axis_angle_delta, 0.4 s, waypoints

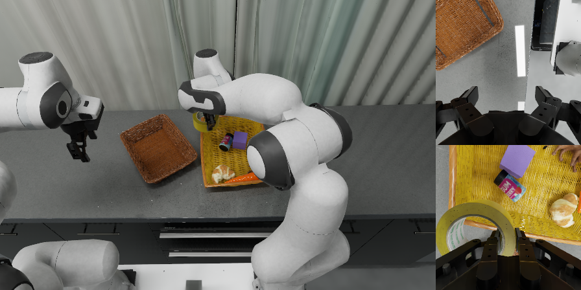R 543 -68 167, 0 1 -100, -97 -24 -1, 20. L 330 304 304, -1 1 -100, -100 -1 1, 85. Camera -218 -88 982, 62 -1 -78, -4 -100 -1

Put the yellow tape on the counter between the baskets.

right position: 7.8 7.0 -0.5; rotation: -0.84 0.35 -0.41 1.0; gripper: 0.0
